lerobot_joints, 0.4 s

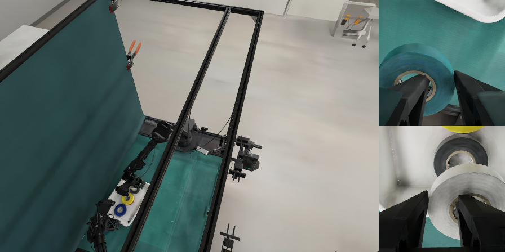R joints -21 30 -17 1 77 -13, 172 -6 79, -1 -1 -100, 99 -14 -1, 25. L joints 45 -15 33 -1 72 28, 188 282 129, -1 0 -100, -95 -30 1, 22. Camera -314 368 1459, 17 -55 -82, -95 -30 0
{"right_j1.pos": -20.9, "right_j2.pos": 30.0, "right_j3.pos": -17.4, "right_j4.pos": 0.5, "right_j5.pos": 76.8, "right_j6.pos": -13.0, "right_grip.pos": 38, "left_j1.pos": 45.0, "left_j2.pos": -14.7, "left_j3.pos": 32.9, "left_j4.pos": -0.7, "left_j5.pos": 71.7, "left_j6.pos": 28.2, "left_grip.pos": 34}

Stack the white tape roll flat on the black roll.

{"right_j1.pos": -20.7, "right_j2.pos": 30.6, "right_j3.pos": -15.6, "right_j4.pos": 0.5, "right_j5.pos": 74.7, "right_j6.pos": -12.9, "right_grip.pos": 0, "left_j1.pos": 45.0, "left_j2.pos": -14.7, "left_j3.pos": 32.9, "left_j4.pos": -0.7, "left_j5.pos": 71.7, "left_j6.pos": 28.2, "left_grip.pos": 0}
